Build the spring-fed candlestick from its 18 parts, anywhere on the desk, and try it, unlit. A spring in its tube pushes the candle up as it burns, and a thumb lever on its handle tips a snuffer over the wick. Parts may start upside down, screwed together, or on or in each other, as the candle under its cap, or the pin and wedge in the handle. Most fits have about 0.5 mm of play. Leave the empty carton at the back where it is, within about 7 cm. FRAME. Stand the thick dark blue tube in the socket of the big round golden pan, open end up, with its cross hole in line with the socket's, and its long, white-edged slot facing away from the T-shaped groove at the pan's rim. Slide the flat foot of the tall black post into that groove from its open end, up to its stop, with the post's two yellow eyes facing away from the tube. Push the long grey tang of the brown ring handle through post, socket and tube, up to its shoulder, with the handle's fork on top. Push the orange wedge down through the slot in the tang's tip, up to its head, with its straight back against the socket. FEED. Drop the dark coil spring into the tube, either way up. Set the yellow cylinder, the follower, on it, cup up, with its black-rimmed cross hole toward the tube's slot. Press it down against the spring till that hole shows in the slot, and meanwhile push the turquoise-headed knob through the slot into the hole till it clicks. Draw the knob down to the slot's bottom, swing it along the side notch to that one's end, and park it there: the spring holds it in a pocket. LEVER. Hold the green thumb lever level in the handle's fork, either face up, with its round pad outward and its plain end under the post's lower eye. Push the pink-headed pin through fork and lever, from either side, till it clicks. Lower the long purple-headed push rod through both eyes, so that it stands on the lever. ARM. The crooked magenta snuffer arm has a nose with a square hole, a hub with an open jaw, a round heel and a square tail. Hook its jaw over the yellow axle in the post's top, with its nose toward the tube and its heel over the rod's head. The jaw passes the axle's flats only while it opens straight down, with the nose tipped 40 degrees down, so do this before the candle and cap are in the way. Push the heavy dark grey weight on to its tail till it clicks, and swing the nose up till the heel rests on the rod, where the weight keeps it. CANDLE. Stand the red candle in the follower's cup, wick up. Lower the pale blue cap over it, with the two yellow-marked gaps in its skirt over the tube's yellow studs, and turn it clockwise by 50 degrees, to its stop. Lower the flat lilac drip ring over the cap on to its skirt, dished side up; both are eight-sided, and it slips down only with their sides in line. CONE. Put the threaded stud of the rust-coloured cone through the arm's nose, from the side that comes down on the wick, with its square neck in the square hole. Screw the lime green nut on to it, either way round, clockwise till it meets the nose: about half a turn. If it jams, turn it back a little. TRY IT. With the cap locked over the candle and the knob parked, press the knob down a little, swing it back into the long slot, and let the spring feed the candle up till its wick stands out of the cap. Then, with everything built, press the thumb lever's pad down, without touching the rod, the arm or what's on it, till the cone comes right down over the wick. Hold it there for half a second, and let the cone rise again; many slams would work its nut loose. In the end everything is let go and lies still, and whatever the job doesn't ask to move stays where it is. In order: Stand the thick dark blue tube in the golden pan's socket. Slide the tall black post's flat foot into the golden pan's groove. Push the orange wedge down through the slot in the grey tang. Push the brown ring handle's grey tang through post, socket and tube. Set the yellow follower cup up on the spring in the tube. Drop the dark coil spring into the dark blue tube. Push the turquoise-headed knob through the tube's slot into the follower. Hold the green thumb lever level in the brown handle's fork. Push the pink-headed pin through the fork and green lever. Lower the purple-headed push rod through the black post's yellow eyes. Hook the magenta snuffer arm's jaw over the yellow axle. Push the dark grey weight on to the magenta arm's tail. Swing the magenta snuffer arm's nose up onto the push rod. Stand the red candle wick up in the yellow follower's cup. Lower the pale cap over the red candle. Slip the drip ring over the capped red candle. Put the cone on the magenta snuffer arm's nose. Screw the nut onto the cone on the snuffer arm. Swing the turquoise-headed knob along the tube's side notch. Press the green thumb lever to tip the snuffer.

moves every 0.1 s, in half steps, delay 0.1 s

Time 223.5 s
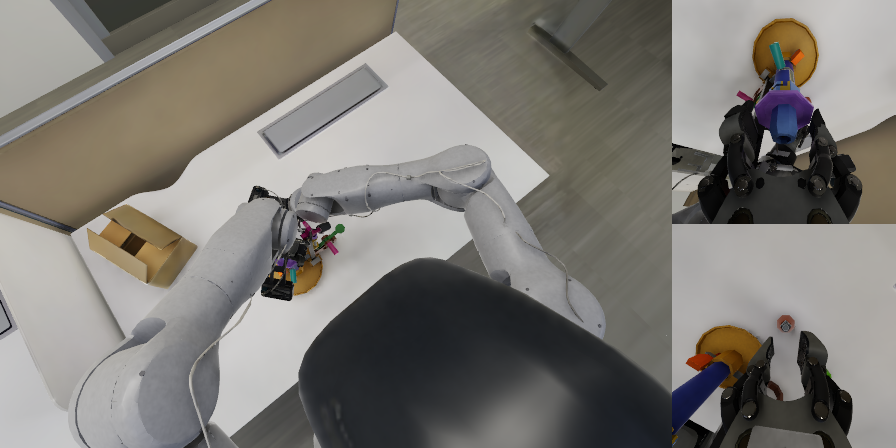C573 R459731327451586513524499597034e563647317 L469705292502600502401502516070e453592232

L501518496
L500514497
L500508497
L500504497
L501502496
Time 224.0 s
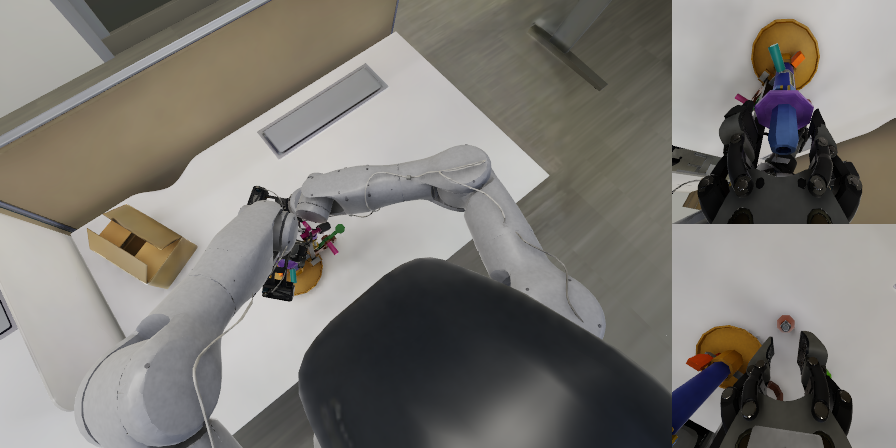C573 R459731327451586513524499597034e563647317 L469707292502600502401502516070e453593232

L501502496
hold
hold
L500500497499500502514
L500500497499500502514
L500500500500500500512
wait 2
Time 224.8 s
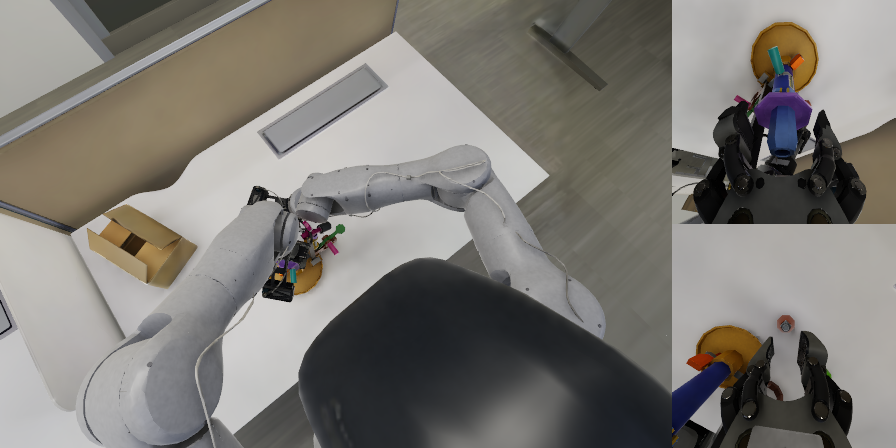C573 R459731327451586513524499597034e562648317 L469707292501600501401501516082e453593233

hold
hold
R492514501495500486500
R488526503492502477500
R482518504496502482500
R483514502496500485500
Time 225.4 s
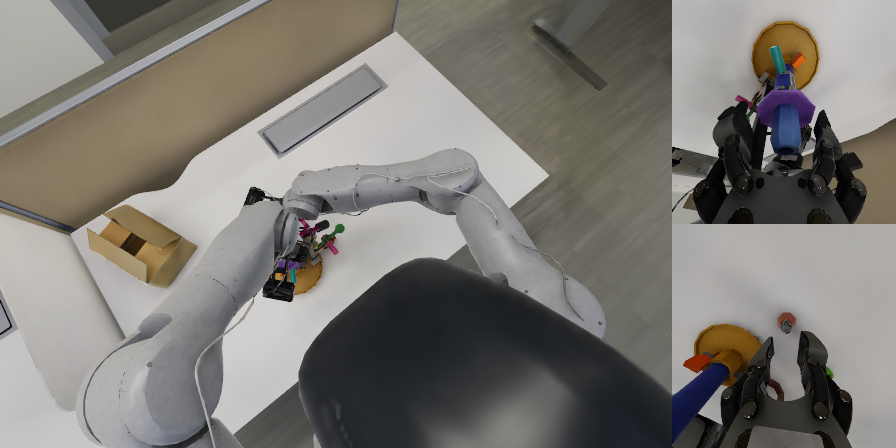C573 R458735326462592509525500597034e555648315 L469707292502600502401501517082e453593233

R486512505496500485500
R486510505498502489500
R490510503498502489500
R492512501497502488500
R492508501498500493500
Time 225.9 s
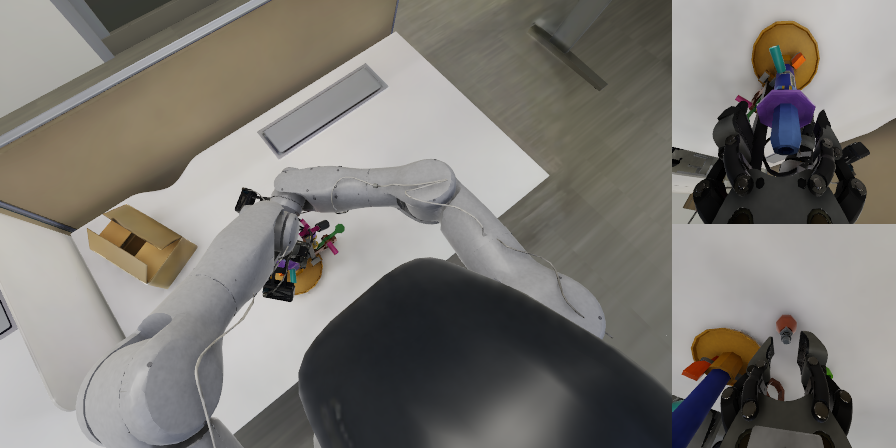C573 R456738327474596507525500597034e546648310 L469707292502600502401501517082e453593233

R493506500
R499508502
R499506502500502500466
R499502502500502500466
R499500502500500500479
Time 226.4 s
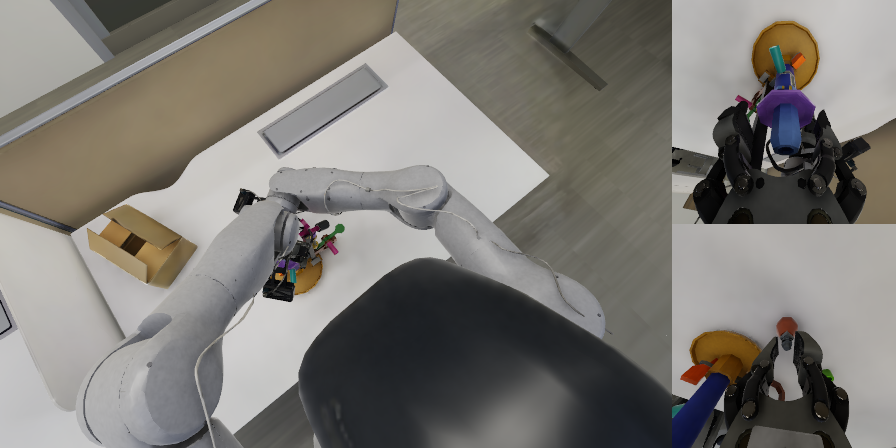C573 R455740327474596506525500597014e543649308 L469707292502600502401501517082e453593233

R499500502500500500487
R499500502500500500487
R499500502500502500486
hold
hold
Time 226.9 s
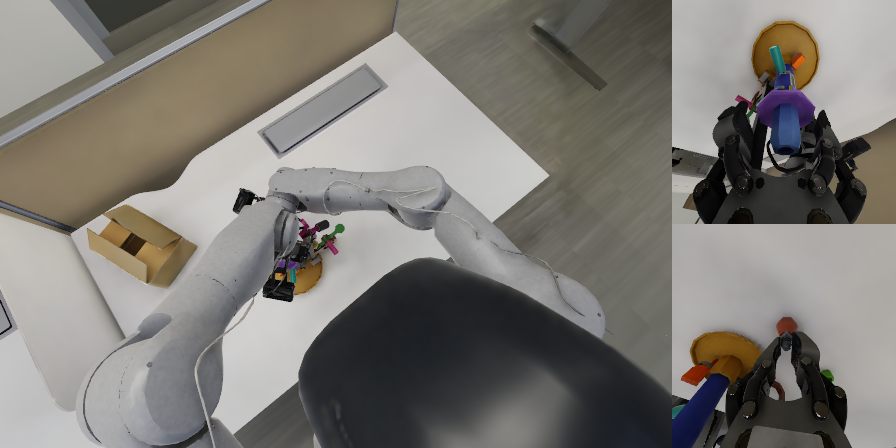C573 R455740327474596506526500597014e543649308 L469707292502600502401501517082e452592232

hold
hold
R502472504503498502490 L496500469
R502446507504496505490 L490502440
R502440511502496507490 L490502437
R504444521506492515490 L489496439498500499500
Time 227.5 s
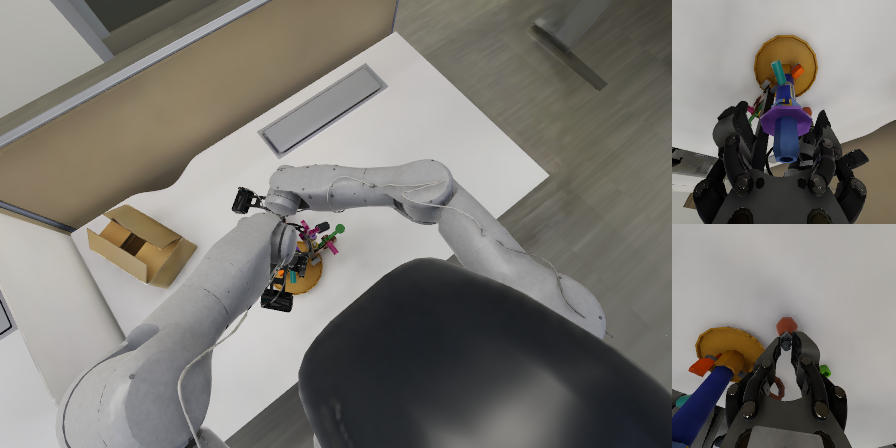C573 R455733327472596507524500597014e547646311 L468708283502600502401502516082e450589228

R509444524512486521490 L486490432500498497500
R510462523508490516490 L488492453
R510464520508488519490 L490476480499490492500
R510458520512482527490 L489456492498484483500
R516450522513480530490 L485442506500478477500
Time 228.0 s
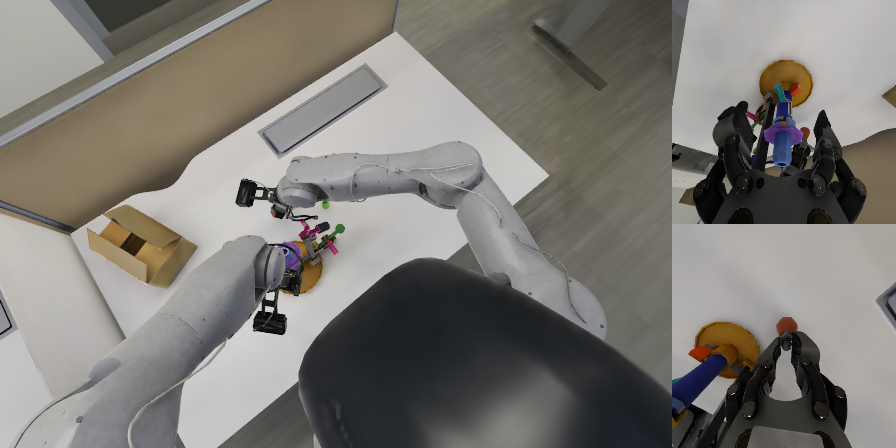C573 R456722331453588510511495599014e560642317 L465703274509600500401509509082e444585220

R519452522514480528490e582502517 L484438521500474473500
R518454516514480528490e579506512 L484438528500474473495
R516456509512480531490 L484442528502474474495
R516458509513480530490 L487446528502474474494e462516467
R516458509513480530490 L485450526500474473500e463522470
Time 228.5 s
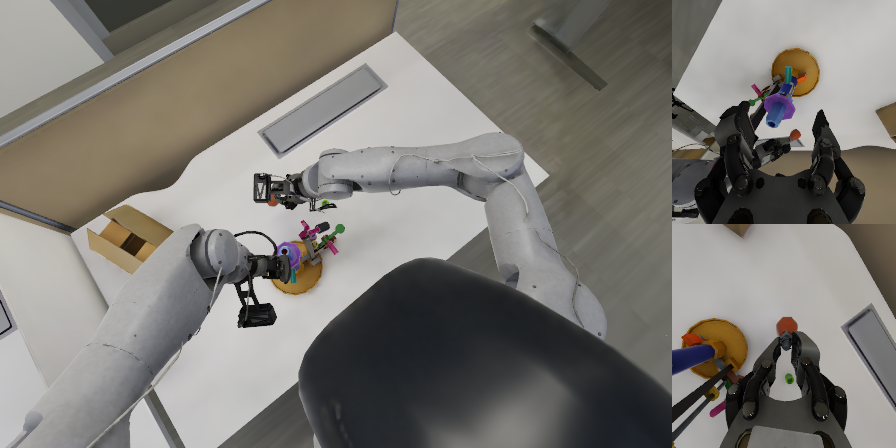C573 R459710335430570509495483598014e578642320 L462688279532595505406532487077e435585210

R515458504513480530490 L485454526500472470500
R517462500513482530490 L485458526499472472500
R515462496513480530490 L484462525500474473500
R515464494514480528490 L485464524500474473500
R513464492514480528490 L485468524499474472494
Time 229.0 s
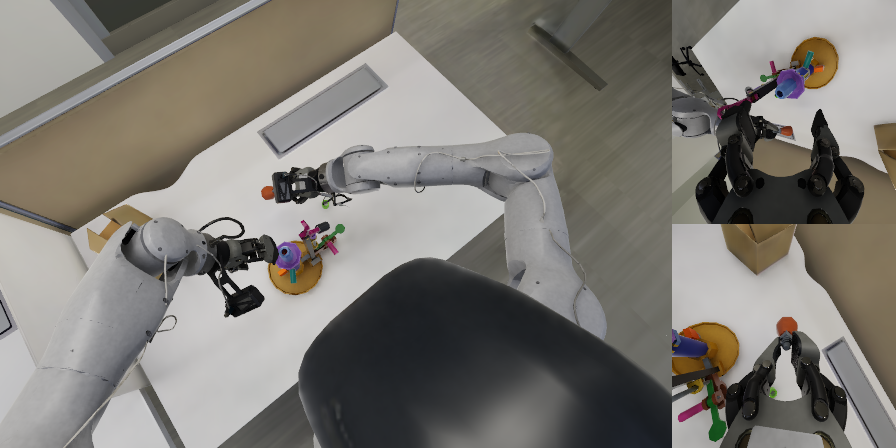C573 R461699334412547501484467593014e590642320 L459677285552584514423554465076e428590205

R511464488511480528490 L485470524499474472494
R511466486511480528490 L484474525498472473494
R511466486514480528490e520518493 L484478525499472474500
R510468483514480528490e516520492 L485482524500474473500
R509466482513482530490 L483484522499474472500
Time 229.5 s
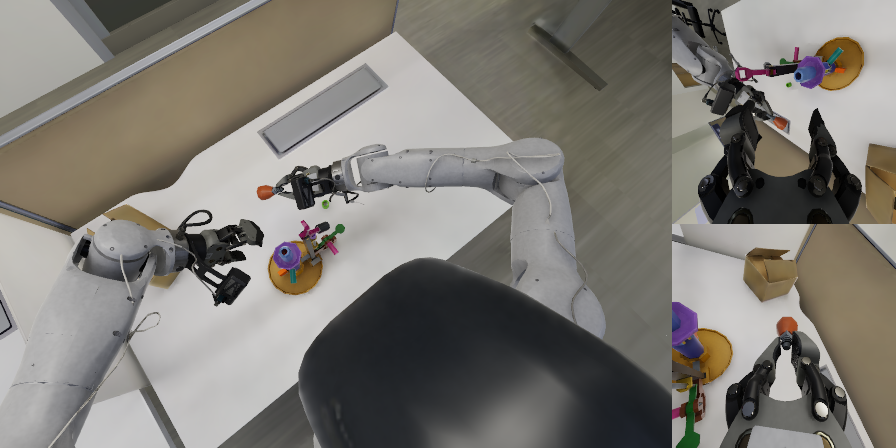C573 R462689329404523487477451584014e595645319 L455670291567569528450570449068e423596201

R508466476513482530490 L483488522499474472500
R506466475513480530490 L485490524500474473500
R504466471513480530490 L485496524498474473494
R501468468513480530490 L485496524498474473494
R502468461513478530490 L483500522499474472494e480542483
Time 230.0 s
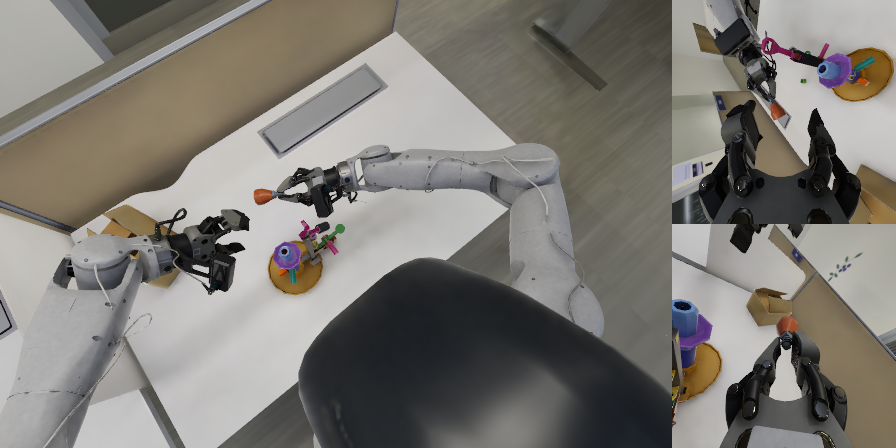C573 R464680321405499470478435573014e594648318 L452667297573552544482578440063e419603198

R500468460513480530490 L483504522499474472500e480544480
R500472460512482527490 L487508520499476474500
R498478463510484520490 L492510517499482482500
R497482470508488516490 L496510512499486484500
R498486479506492512490 L498506509500492490500
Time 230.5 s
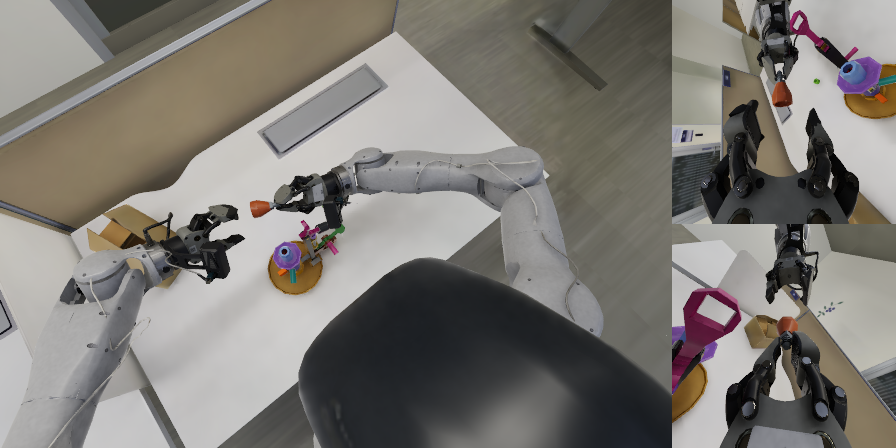C573 R464673312412483455483424563014e589651318 L448668302572538558509578438060e416610196

R500494490502496507490 L504508508499494494500
L509506512
L512508511501498496500
L513508512
L510510513500498497500
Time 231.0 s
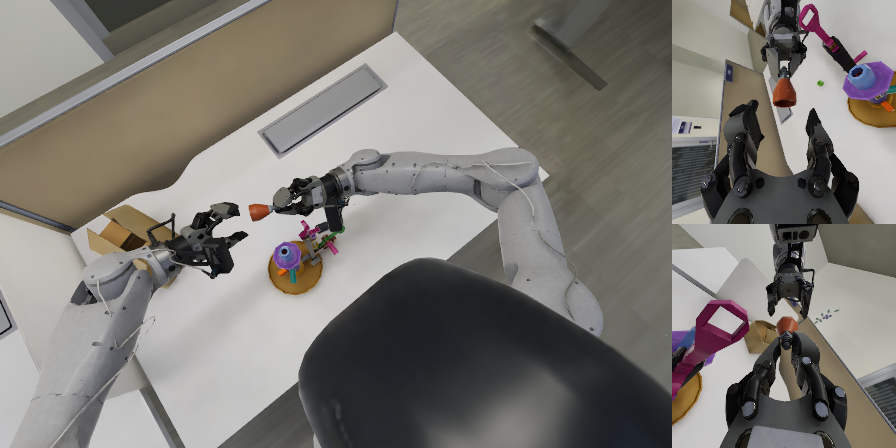C573 R464673311413481454484423562014e588651318 L450670304572535560514577438060e416613196

L510506513500496497500
L508506509
L508502503
L504500501
L504500501
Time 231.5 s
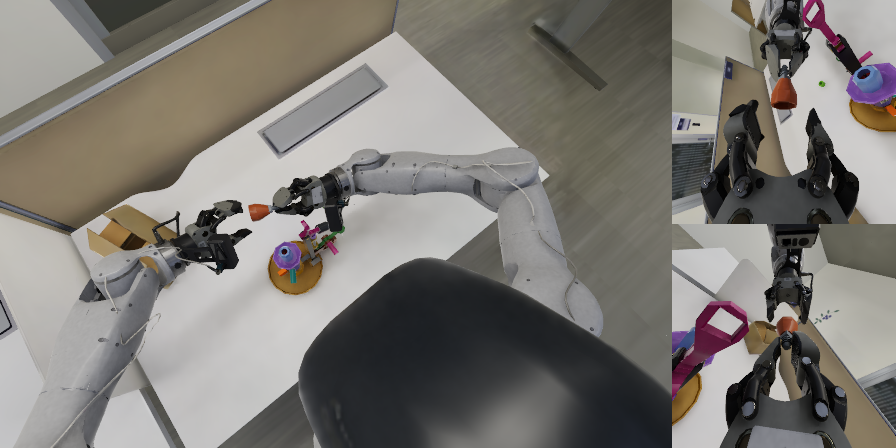C573 R464673311414480454484423562014e588651318 L451671306571534562516577438060e416614198

L504500501
L504500501
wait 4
L511504508
L519508514
L522508514499502502500
L517506510
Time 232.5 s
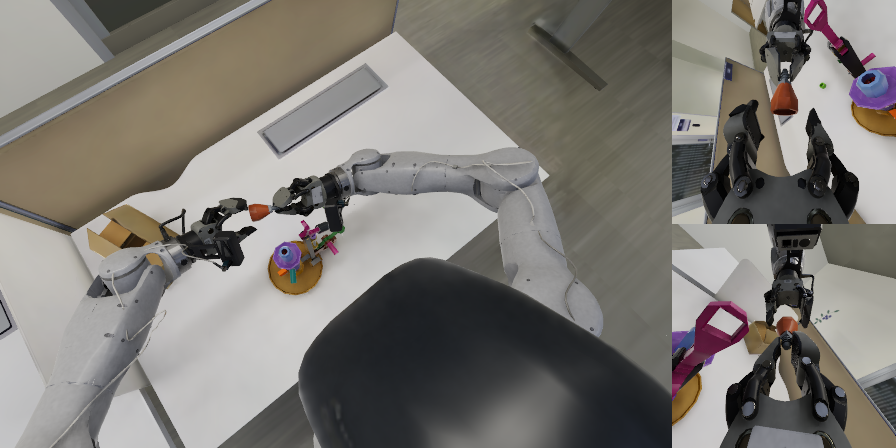C573 R464673311414480454484423562014e588651318 L454672308571535561516577438060e417614200

L513504510
L508506509498502499500
L508506509
L507504508
L505504506
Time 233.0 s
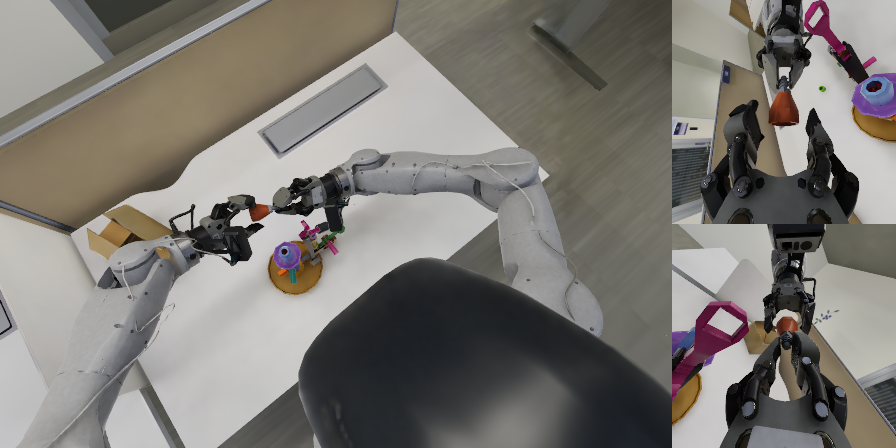C573 R464673311414480454484423562014e588651318 L457673310572535560515577437060e418615202

L504504505
L502502504499500502460
L498500503499500502460
L496498502500498500470
L497500500502498501478
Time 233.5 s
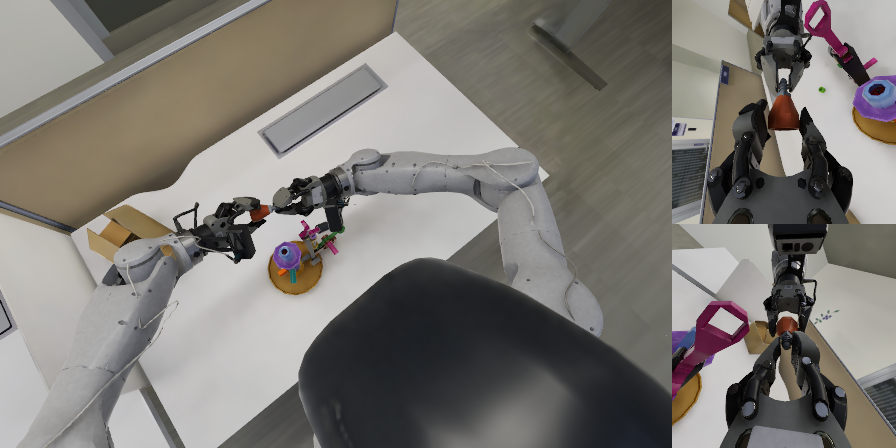C573 R464673311414481454484423562014e588651318 L458674311572535560515576437040e418615203

L497500500502500501478
L497498500500500500478
hold
hold
hold
